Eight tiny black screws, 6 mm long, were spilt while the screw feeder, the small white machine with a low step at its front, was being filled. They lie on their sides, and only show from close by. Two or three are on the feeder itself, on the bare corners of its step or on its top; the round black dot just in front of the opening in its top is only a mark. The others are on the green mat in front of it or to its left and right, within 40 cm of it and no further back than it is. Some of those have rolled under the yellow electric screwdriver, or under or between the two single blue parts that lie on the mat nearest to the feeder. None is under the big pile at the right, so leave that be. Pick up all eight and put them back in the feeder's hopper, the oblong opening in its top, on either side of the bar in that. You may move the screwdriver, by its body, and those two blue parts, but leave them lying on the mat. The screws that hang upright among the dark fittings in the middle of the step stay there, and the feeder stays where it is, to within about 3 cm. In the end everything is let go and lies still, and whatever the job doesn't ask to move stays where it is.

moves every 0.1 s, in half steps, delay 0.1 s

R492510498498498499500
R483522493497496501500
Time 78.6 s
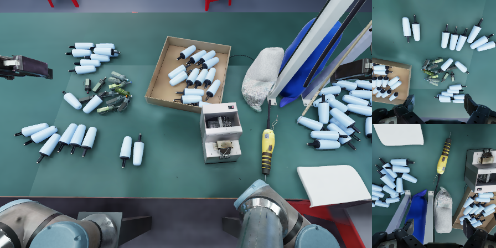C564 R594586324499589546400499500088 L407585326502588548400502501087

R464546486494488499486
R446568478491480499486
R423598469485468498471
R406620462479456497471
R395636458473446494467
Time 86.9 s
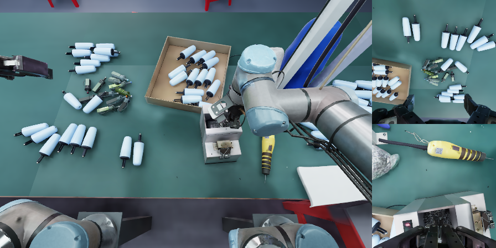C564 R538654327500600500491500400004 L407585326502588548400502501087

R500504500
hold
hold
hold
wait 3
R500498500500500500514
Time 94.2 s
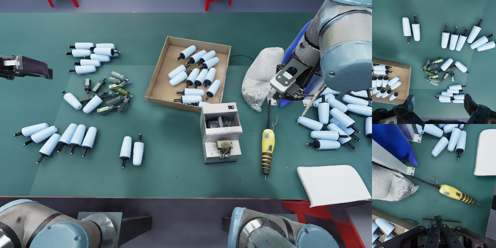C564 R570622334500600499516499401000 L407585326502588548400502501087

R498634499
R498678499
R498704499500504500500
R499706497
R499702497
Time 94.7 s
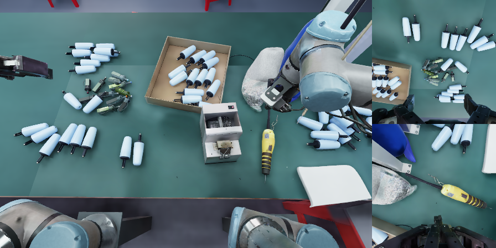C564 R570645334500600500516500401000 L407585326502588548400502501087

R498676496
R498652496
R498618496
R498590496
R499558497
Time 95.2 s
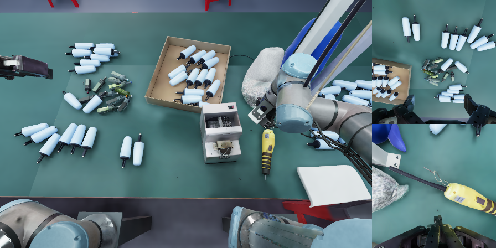C564 R570669334500600500515500401000 L407585326502588548400502501087

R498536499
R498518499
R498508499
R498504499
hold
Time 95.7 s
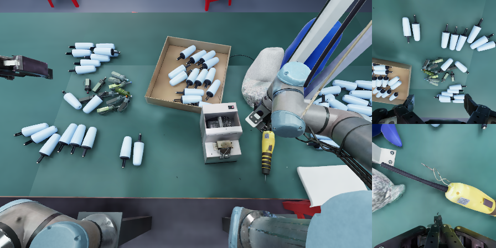C564 R570673334500600500515500401000 L407585326502588548400502501087

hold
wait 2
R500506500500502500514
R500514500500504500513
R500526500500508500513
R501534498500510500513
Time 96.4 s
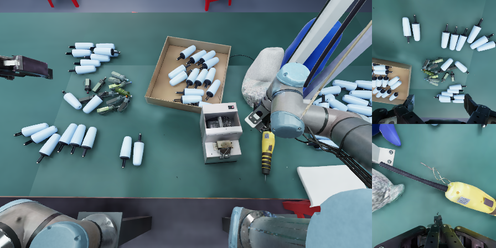C564 R570674333500600500514500401005 L407585326502588548400502501087

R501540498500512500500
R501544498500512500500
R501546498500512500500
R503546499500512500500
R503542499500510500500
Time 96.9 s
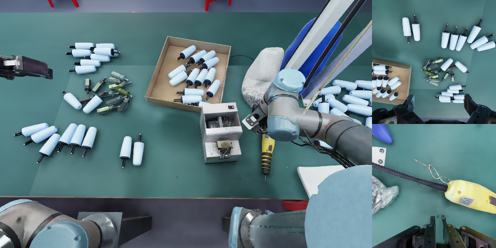C564 R569681333500600500507500400013 L407585326502588548400502501087

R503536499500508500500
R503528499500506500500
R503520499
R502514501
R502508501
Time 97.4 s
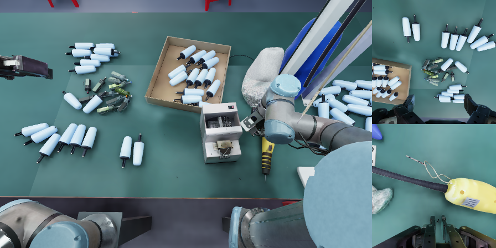C564 R570685333500600500504500400013 L407585326502588548400502501087

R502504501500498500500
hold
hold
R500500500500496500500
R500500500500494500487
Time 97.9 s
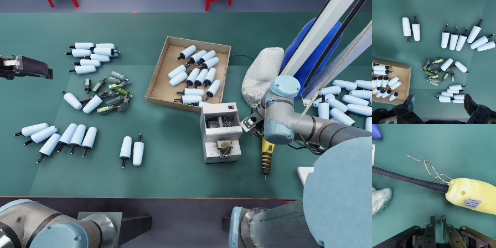C564 R570686333500600500505500400013 L407585326502588548400502501087

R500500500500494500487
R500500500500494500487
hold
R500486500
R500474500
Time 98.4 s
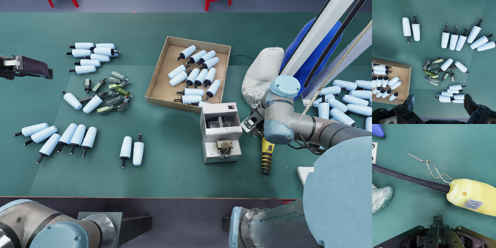C564 R570686333500600500508500400003 L407585326502588548400502501087

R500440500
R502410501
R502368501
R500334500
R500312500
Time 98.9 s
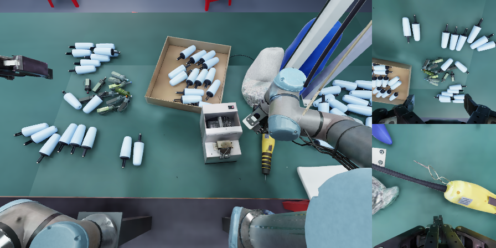C564 R570674333500600499508499400002 L407585326502588548400502501087

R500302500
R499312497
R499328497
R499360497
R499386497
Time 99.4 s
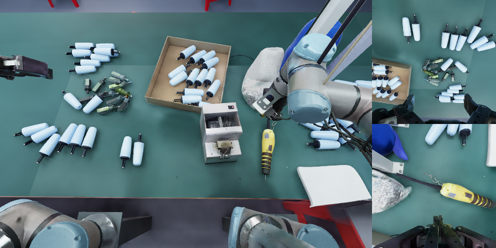C564 R570647333500600499508499400002 L407585326502588548400502501087

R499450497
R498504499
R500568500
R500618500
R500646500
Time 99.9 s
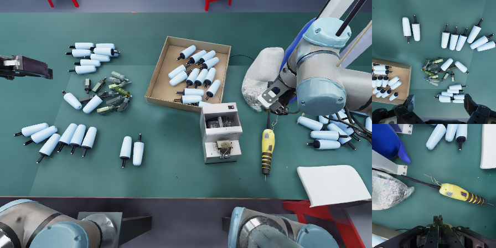C564 R570645333500600500508500400002 L407585326502588548400502501087

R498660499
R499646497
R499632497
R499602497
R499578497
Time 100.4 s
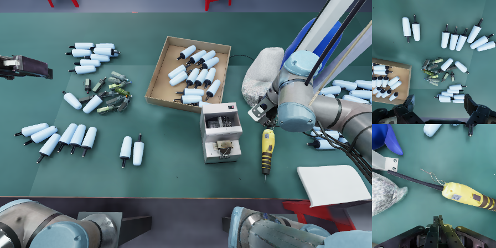C564 R570667333500600500508500400002 L407585326502588548400502501087

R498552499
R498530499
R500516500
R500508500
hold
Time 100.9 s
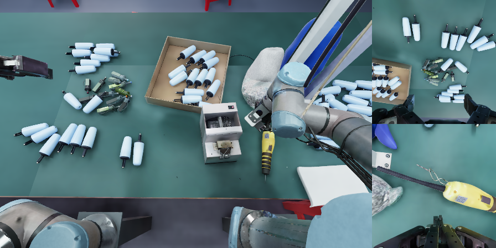C564 R570673333500600500508500400002 L407585326502588548400502501087

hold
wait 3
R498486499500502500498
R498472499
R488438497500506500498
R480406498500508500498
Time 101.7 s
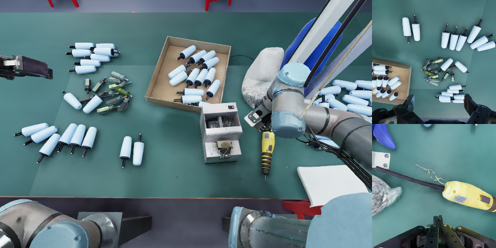C564 R570672333500600499507499400002 L407585326502588548400502501087

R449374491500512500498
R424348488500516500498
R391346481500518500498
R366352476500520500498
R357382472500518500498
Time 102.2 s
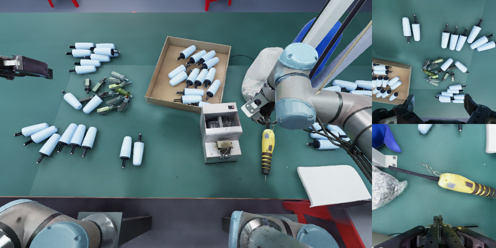C564 R560653332500600499499499400002 L407585326502588548400502501087

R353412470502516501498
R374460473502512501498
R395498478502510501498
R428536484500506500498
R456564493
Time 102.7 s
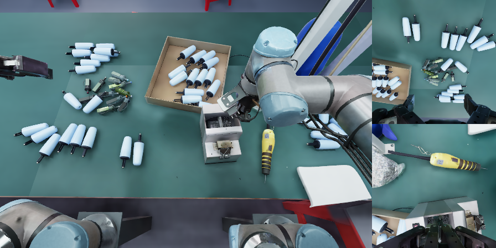C564 R541644328500600500492500400002 L407585326502588548400502501087

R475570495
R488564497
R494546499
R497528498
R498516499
